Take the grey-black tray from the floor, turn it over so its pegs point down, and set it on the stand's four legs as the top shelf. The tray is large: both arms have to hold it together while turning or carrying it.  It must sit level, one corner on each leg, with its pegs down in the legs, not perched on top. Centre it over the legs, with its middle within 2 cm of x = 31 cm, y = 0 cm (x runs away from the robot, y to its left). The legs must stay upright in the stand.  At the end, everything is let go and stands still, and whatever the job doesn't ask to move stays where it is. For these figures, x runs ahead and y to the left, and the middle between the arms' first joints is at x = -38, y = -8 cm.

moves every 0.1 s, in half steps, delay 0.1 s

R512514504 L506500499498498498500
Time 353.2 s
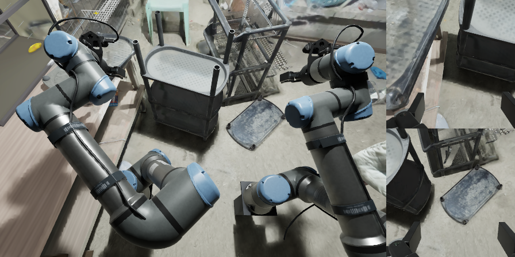C562 R604654389499586551600501499088 L423656393502587549600501495087

R523530507 L510500497499494494500
R543556512496500499500 L521500497497490490500
R552572516 L527500496496488485500
R564592521494500499500 L535502495495484481500
R568602522 L537504495493482479500
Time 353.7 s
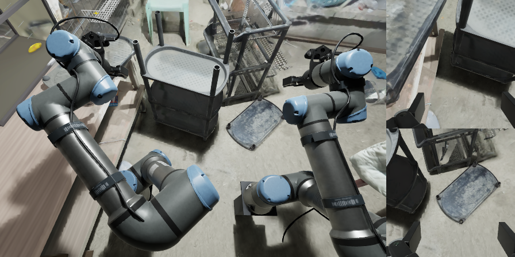C562 R612664391500587549600501499088 L427656392505588548600494502087

R568612522498498500494 L541504496493480479500
R564614521498498500494 L541504494493482479500
R558616520500498500492 L541506494493480477500
R554616520 L541508494495480477500
R548620517502498500500 L543510494493480477500
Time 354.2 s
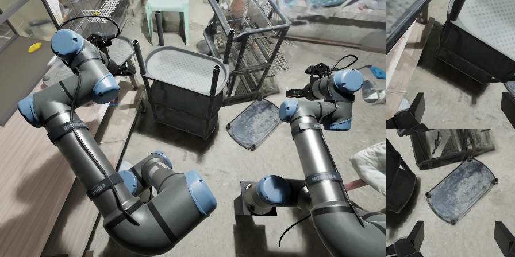C562 R626689396499588548600501500080 L436657391513589544596477517087

R544622518502496500500 L544514492493480479500
R540624516504496501500 L545516494493480477500
R538624516506496501500 L545516494493480477500
R532626515508496501494 L545518494493480475500
R528628514508494501494 L546518492493480477500
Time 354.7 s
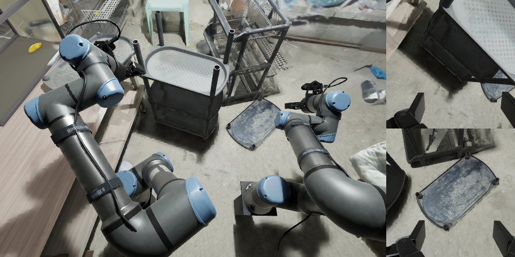C562 R636717400498586551600501503079 L446661389522588542586462534087

R523628511508494503492 L546522492493478477500
R519628509508494501500 L546522492493480477500
R513630508510496501500 L545524494493478475500
R511632506512494502500 L547526495493480475500
R507632505512494504495 L547528495492478475500
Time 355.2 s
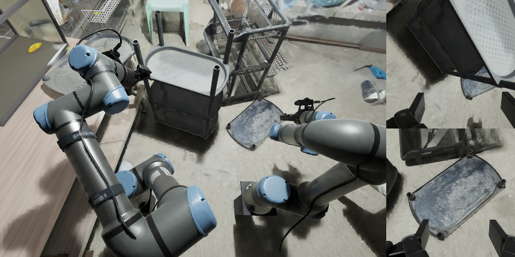C562 R640746403494582557600502507071 L456666388532585542571449549087

R504630503512494502495 L547530495492478475500
R498630500512494502494 L547532495492478475500
R496632497514492502500 L549534493493478475500
R492632497516492502500 L549538493493478475500
R488630496516492502500 L551540493493476475500
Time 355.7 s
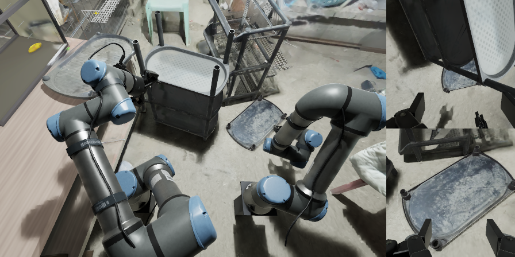C562 R640775403489575565599503513065 L467673386541581543550441563087

R483628493516492502495 L551542493492476475500
R481628491516492502495 L551544493492476473500
R476628486518492503494 L551546493492476473500
R474628484518492503500 L553550493492476473500
R471626480520490503500 L555554494492476473500
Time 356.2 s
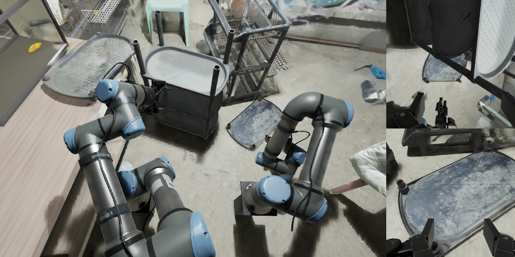C562 R636804401484566574598503519060 L478683385548574547524438574087

R469624479518490503500 L555558494492474471500
R467616475518490503495 L555558494492474471500
R465608473518492503495 L553558493492476473500
R469590473516492502493 L547552495493480477500
R471576476512494502500 L539548495493482479500
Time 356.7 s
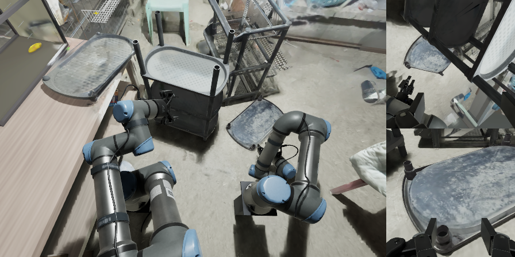C562 R629830396477554581596501527054 L490696384554566552495440580087

R479554481508494501500 L529534496494486483500
R482542483508496501500 L523528497496490487500
R491520491 L512514498499496494500
R497510495 L506508499
hold
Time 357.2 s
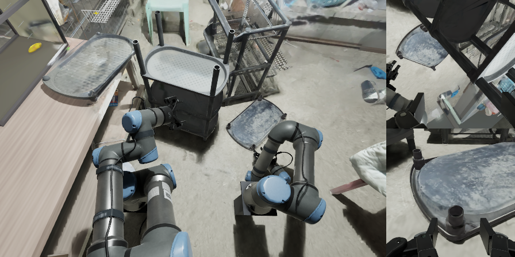C562 R625840393474548583595500530052 L496703383556562555482444581087

hold
hold
R497512506
R494522513
R491536523
R488542529
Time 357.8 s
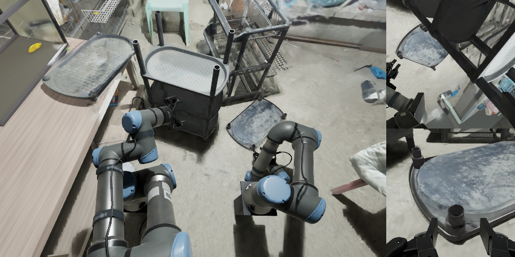C562 R624843394474548584595500530052 L496703383556562555482444581087

R485544532
R485542534
R487534533
R489526533
R490514525
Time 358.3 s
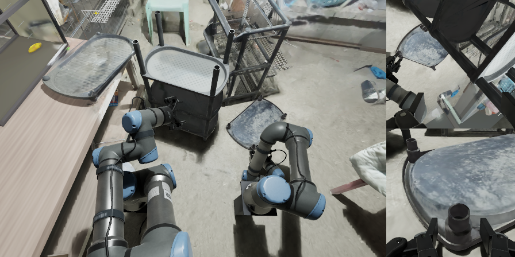C562 R622851402474548584595500530052 L496703383556562555482444581087

R493506521
R497502510
R499502506
R499498504500500498460
R500498502500500498460
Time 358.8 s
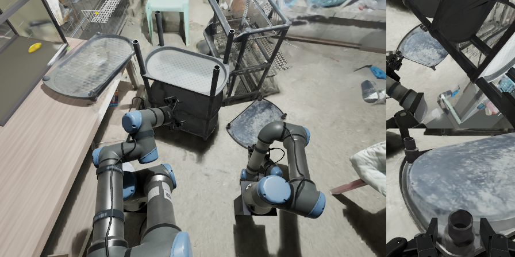C562 R621853405474549583595500530051 L496703383556562555482444581087

R500498502500500498460
R500498502500500500462
R500498502500500500462
R500498502500500500462
hold
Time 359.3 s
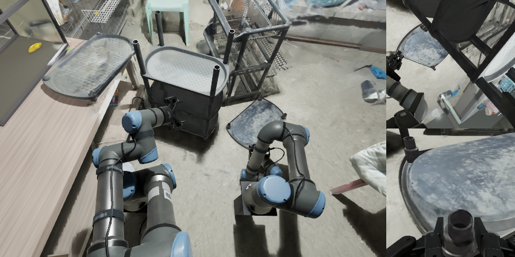C562 R620853405474549583595500530038 L496703383556562555482444581087

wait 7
L514512502498498498500
L530524502499496496500
R500492500500500502490 L554550504497492492500
R500484498499500504490 L568562506497490490500
R500466498495500507490 L584580508494488485500
R500456498493500509490 L592586509494488485500
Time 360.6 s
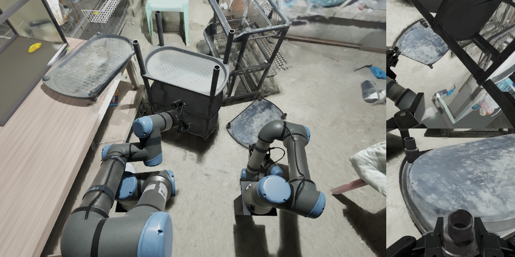C562 R620851405473549583595502530038 L506711384557559557475446580087

R501436496488500512490 L596594510494486485500
R501428494486500514490 L596594510494486485500
R499410492483500518490 L593594511494486485494
R497404492483500520490 L591594511494486483494
R493390489481500521490 L591594511494486483493
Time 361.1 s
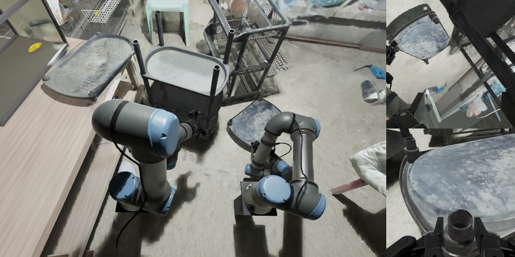C562 R620835404468554578594515529038 L527732386557555561460454579084

R492386489479500523490 L591594513494486483500
R485376490476500525490 L589594513494486485500
R483374492476502527490 L587596512496486485500
R476370497474506527490 L585594512496486483500
R476372501474510529490 L585592514496486483500
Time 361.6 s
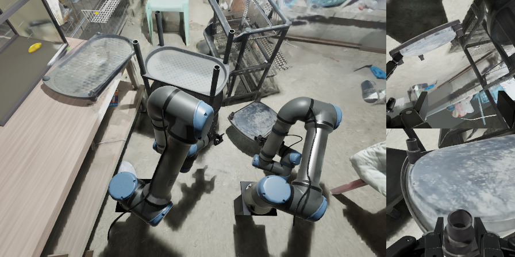C562 R617808402457559568590537524038 L547753389557550565446463576080

R470374510475520531490 L583590514494484483495
R469376516475526533490 L581590514494484485495
R468386526477532531490 L577586513494486483494
R469394530479534531490 L573582514496488485500
R471406536481538532490 L569578514496486485500
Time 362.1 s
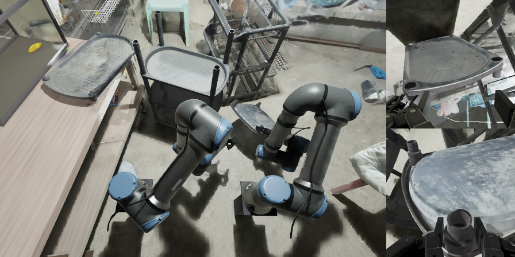C562 R611780405454561565580561499038 L565774392555545570434474570075

R472412538483538534490 L567576514496486485500
R474420541485538534490 L566576516494486485500
R476426541489538535490 L566578516494486483500
R476432541491536537490 L572582518494484483495
R478436541493534537490 L576586519495482481495
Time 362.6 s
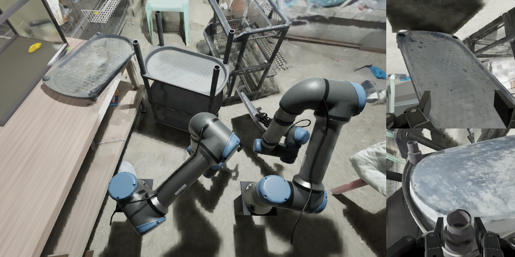C562 R605761414458557571556577470038 L581791396553541574424485563074

R481446536492528539490 L581590526493480479494
R486452530495522538490 L583592526493480477500
R493468519495514532490 L583588530492478475500
R497476510499508524490 L580580532492478475500
R499488504500502514490 L568564532492478475500
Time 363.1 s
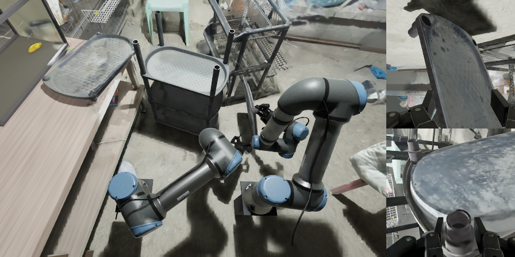C562 R601750420457549576526587458038 L599811402548536580413503550068

R500494502501500508490 L559552529493480477500
L541534522494484483495
L532524519496488487495
L515510510499494494500
L506506503
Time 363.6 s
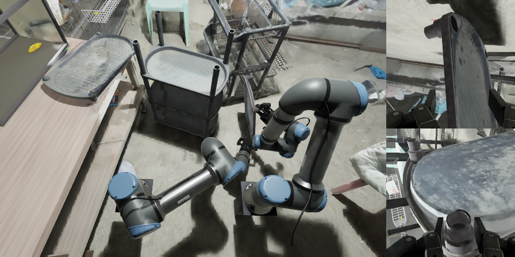C562 R601749421455547576522588458038 L610820408542533584409518538063

hold
hold
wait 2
L513504510498500498500
L523508521497498495500
L537514538495498493500
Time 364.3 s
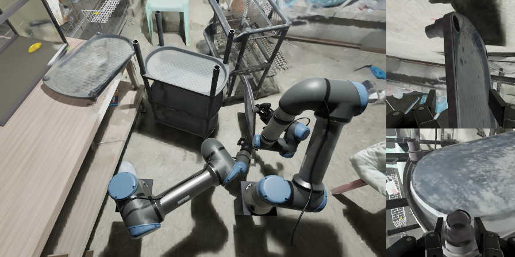C562 R601749421455547576521588458038 L612821409542533585409519537063

L540518546495498491500
L538518548497500493500
L532518545497500495500
L521516535
L516512529
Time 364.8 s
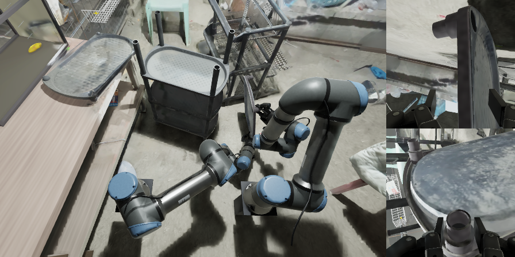C562 R601749421455547576521588458038 L620824418543533584410525536063

L508508515500500500460
L503504508500500500460
L500502502500500500460
L498500502500500500460
L498500502500500500468
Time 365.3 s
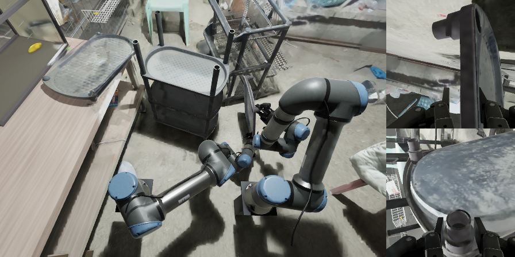C562 R601749421455547576522588458038 L621825420543534584410525536027

L498500502500500500476
L500500502500498500477
L500500502500498500477
hold
hold
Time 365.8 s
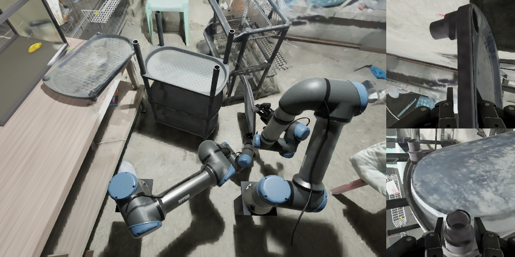C562 R601749421455547576522588458038 L621825421542533584410525535023

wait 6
R501484496 L498484498
R501468494 L497468493500502502490
R502438488500502502490 L492440487499504504490
R504420488501504504490 L492422485499504504490
R506390485501508508490 L488396482501506506490
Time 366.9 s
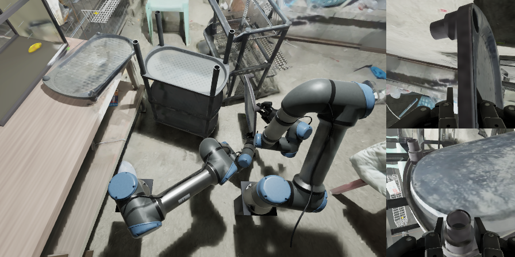C562 R601743419455547576521588457038 L620819419543534583410524536023

R510376483501510510490 L487380480501508508490
R513362482501512510490 L485368478500512512490
R514362484503512510490 L483370479500512512490
R516362484502512512490 L482368483500512512490
R518364484502512514490 L480368483500514512490
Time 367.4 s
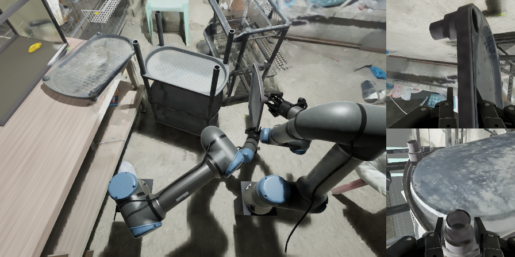C562 R604715415458544579510589456038 L617793414546538580411517543023

R520362485502514514490 L480366487502514514490
R520362485502514514490 L480366487502514514490
R522364485502514514490 L479366491504514515490
R524364485504514517490 L477366491502514516490
R525364483504516517490 L475364494504514517490
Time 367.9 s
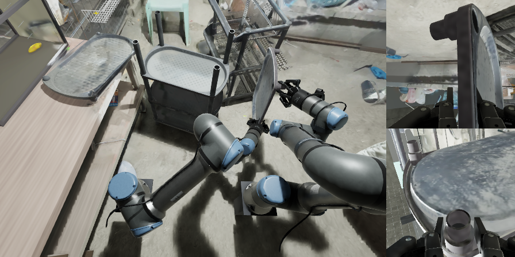C562 R608685412462538584495590457038 L612764410550542575415507553023

R525364483506516517490 L473364494503514519490
R525366481506516517490 L472362496506514517490
R525368481505514519490 L472364498505514519490
R525370479505514519490 L472362500505514519490
R523372481505514521490 L469362502505516519490
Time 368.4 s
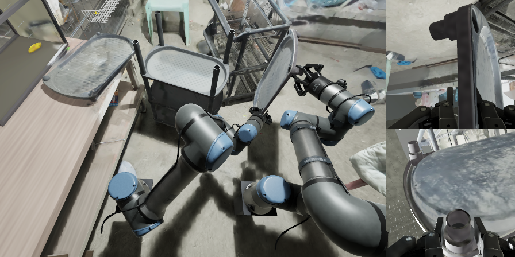C562 R614655408468530590477590462038 L606734409552548571422493562023

R523376479507514521490 L469364506507516519490
R523378479507514521490 L469364506507514519490
R521382477509514521490 L466364509509512521490
R520384477509514521490 L464364509509512521490
R520388477509514521490 L462364513511514522490
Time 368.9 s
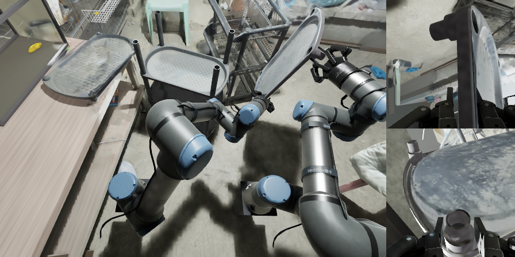C562 R619628403474520594459586470038 L599705410551553568432477569023

R518390476509514521490 L462364513509514521490
R513396478511512524490 L459364518511512522490
R513400478513512524490 L457366520513512522490
R509408477513510524490 L454368524515510522490
R507412477513510524490 L450368523515510524490
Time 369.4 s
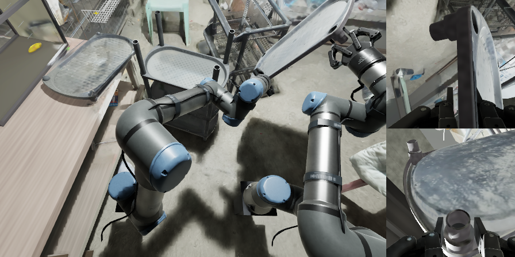C562 R623605398481508598441579482038 L591676414548557567445460573023

R503420480514508526490 L446370527514508526490
R498426484514508528490 L441370528516508527490
R492436487516506529490 L437374531516506527490
R486444488516506529490 L433378533518506527490
R479460493518504529490 L422384535518504529490
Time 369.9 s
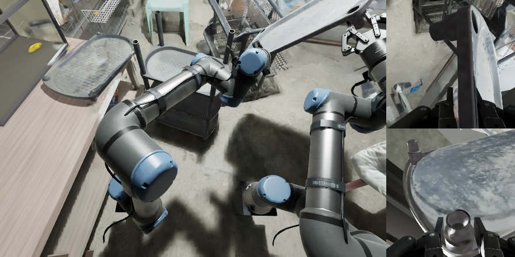C562 R623588395487494599425566495038 L578648420540558571460442571023

R472472496518502531490 L416390536520504529490
R461492505520500533490 L406402539520502531490
R454504512520498533490 L399408540522500531490
R439526520520496533490 L387428540521496533490
R432540527520494533490 L381438540522496531490
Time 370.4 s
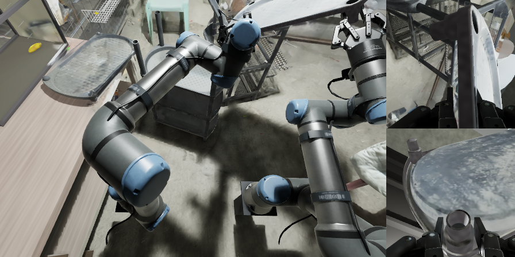C562 R615584395492476597411545504038 L558627429527556579478424561023

R418562535518492531490 L373462538520494531490
R412572538516492531490 L372474536518494529490
R405584543514490526490 L372494532516492527490
R403588543513490524490 L374502531515492524490
R403590543511490520490 L383516526513492520490
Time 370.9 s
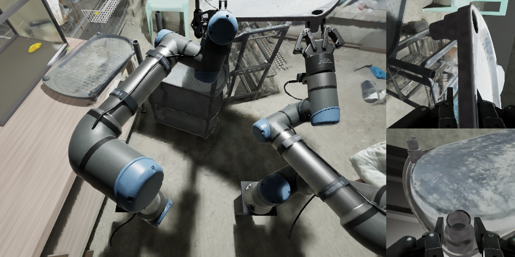C562 R597598403495461592402522504038 L529622438510548587494413549023

R401588540509492520490 L385520524511492520490
R401590540508492517490 L388528522510494516490
R399590540506494515490 L390532521510494516490
R398590536506494513490 L394538519508496513490
R398588536505494511490 L395540517508494513490
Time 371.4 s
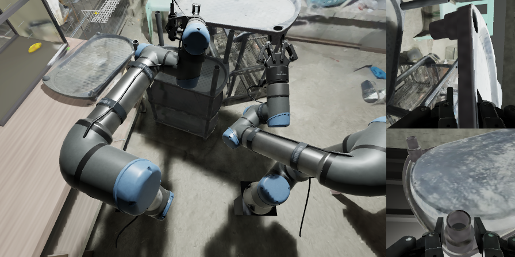C562 R576618411496453588400507499038 L503629444498542591505409542023

R396586534505494511490 L395544517507496511490
R396584534505494509490 L396546518507496511490
R393584531505496509490 L396546520505498511490
R393582531503496507490 L396550520505498509490
R399574526501498504490 L405546517503498507490
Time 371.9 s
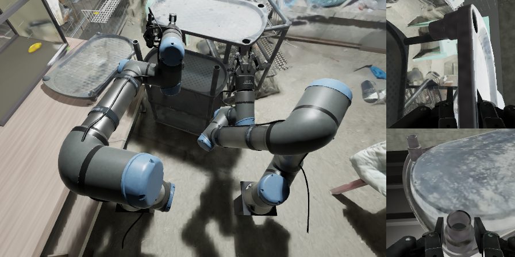C562 R553637419497449586400498495038 L479640449491538592512409539023

R410564523501498504490 L415544514503500505490
R424550520 L432534512
R433544517 L442530512504500503490
R450530513 L458522510
R460524510 L469518508
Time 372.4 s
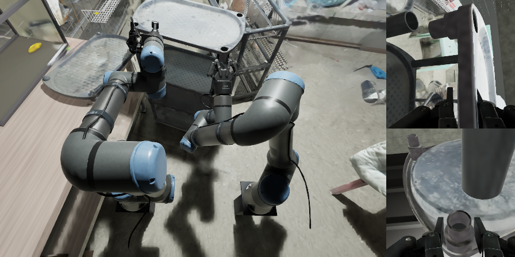C562 R536650424498448586400495494038 L461649452488536593514408537023

R477510505 L485508504
R488506502 L496502501
R494500499 L504498501
R494500499 L504498499
R494500499 L504496499
R494500501 L504496499
R496500501 L504496499
R496500501 L504496499
R497506495504498499490 L503504494502502498490
R497512492507498497490 L499510490507500497490
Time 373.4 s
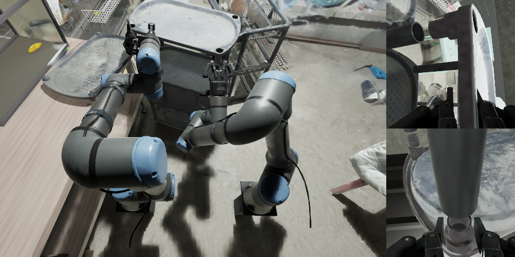C562 R532652424498448586400495494038 L458651453488536593514408537023

R497514492507498497490 L500514488507500497490
R499512496 L499510492
R498508498 L499506496
R498504500
hold
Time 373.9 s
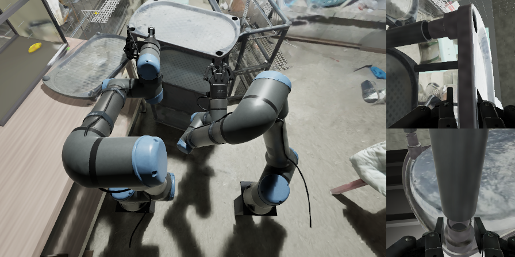C562 R532655423497446584400496493038 L458654451488533594513407535023

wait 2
R498502502
R499502504500498498490 L500498500
R500506502 L500504500
R500508502 L500508500
R500512500 L500512500
R500510500 L500512500
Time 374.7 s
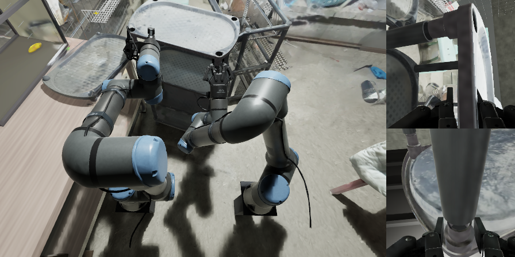C562 R532656423495446584400497492038 L457654451488533594513407534023

R500510500 L502510500
R500510500 L502510502
R500512500 L502514502
R500514500 L500518502
R500516500 L500522500
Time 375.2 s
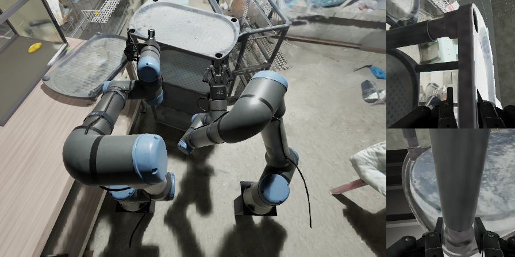C562 R532658424495446584400497492038 L457656451488532594513407534023

R500518500 L502522500
R500516500 L502520500
R500514500 L502518500
R500512500 L502516500
R500510500 L502514502
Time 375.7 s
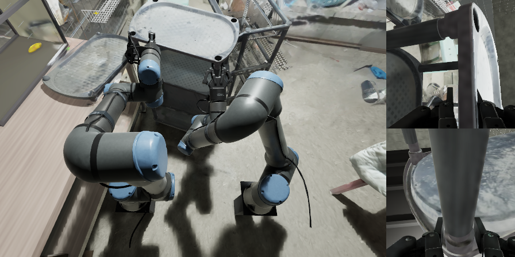C562 R532661424495446584400497492038 L457659451488532594513407534023

R500508500 L502512502
R500500500 L500500500
L500500500
hold
hold
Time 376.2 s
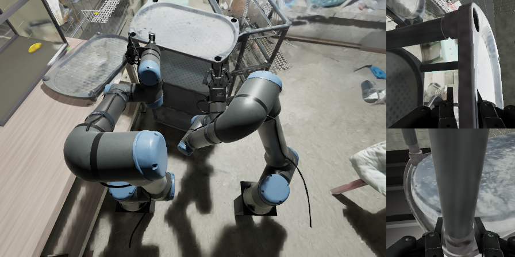C562 R532662424495446584400497492038 L457660451488533594513407534023

hold
R500494500 L502494502
R500488498 L502488502
R500478498 L502478502502500500490
R500472498502500500490 L502472500
R502472498 L502474500
R502474498 L502478500
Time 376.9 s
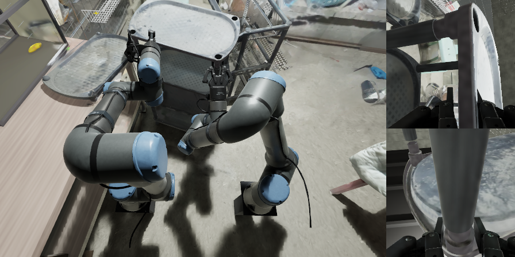C562 R532658423495446584400497492038 L457657452488532594513407533023

R502482498 L502486500
R500486498 L500490500
R500492498 L500494498
R500494500
hold
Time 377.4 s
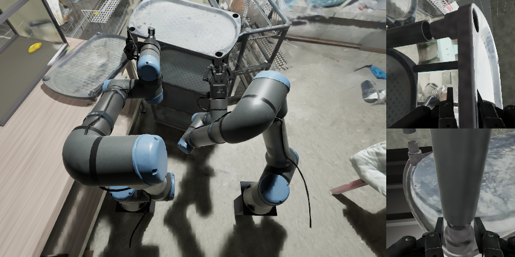C562 R532656423495445584400497492038 L458654452488532594513407533023

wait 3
R500498498494500501490 L500504498492500501490
R500498498483498504490 L500508498484498502490
R500498498486498502490 L500506498486498502490
R500498498494500501490
hold
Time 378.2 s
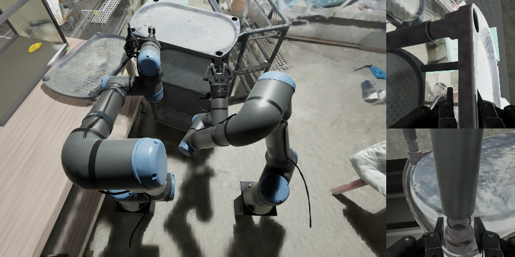C562 R532655423495451587400495492038 L457655451487539591513409540023

hold
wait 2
R500500502
R502502502500498502490
R502504502 L500502500
R500506500 L500504500
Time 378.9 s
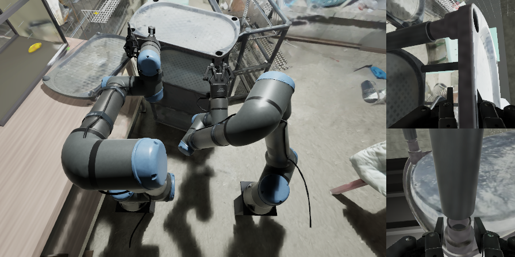C562 R532655423496451587400495492038 L457655451487539591514409540023

R500508498 L500506500
R500508500 L500510500
R500510500 L500512500
R500510500 L500512500
R500512500 L500514500
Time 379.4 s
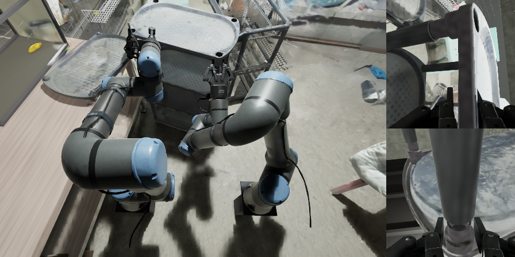C562 R532657424496451587400494492038 L457656451487538591514409540023

R500514500 L500516502
R500516500 L500520502
R500518500 L500520500
R500516498 L500520500
R500514498 L500518500
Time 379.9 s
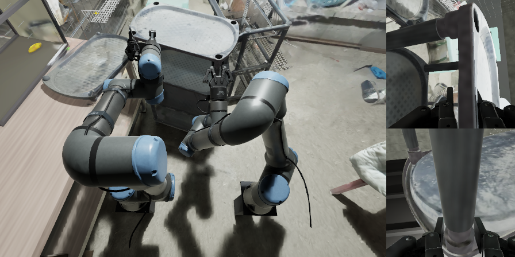C562 R532660424496451587400494492038 L458659451487538591514409540023

R500510500 L500514502
R500508500 L500512500
R500506500 L500510500
R500506500 L500510500
R500504500 L500508500
